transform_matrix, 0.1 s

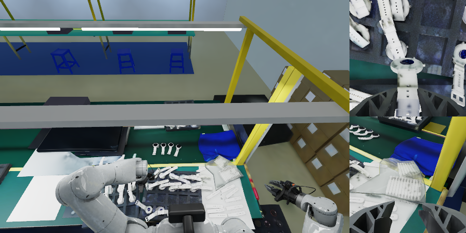R 257 -511 273, 72 39 -57, 49 -87 3, 32. L 321 225 165, 7 1 -100, -100 -6 -7, 19. Camera -82 51 1178, 71 -3 -71, -3 -100 1
right matrix: 0.486 0.490 0.723 0.257 0.304 -0.871 0.386 -0.511 0.819 0.032 -0.573 0.273; gripper: 0.032
left matrix: 0.059 -0.996 0.073 0.321 -0.998 -0.058 0.011 0.225 -0.007 -0.073 -0.997 0.165; gripper: 0.019

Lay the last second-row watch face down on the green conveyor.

left matrix: 0.062 -0.995 0.076 0.323 -0.998 -0.062 0.008 0.226 -0.003 -0.077 -0.997 0.166; gripper: 0.000
